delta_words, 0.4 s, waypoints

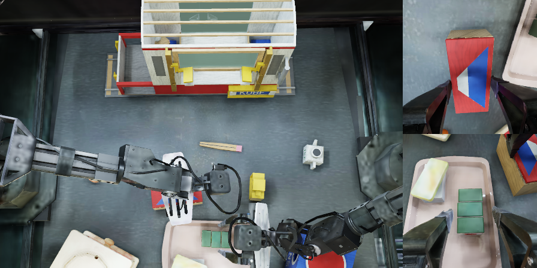R 51 918 4, -81 59 2, 3 0 100, 48. L -59 919 105, 1 100 -1, 14 -1 -99, 51. Camera 976, 0 96 26, 100 0 0

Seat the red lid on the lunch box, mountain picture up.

R up 1 tipaway 0 open 1 L right 0 tipaway 0 open 9
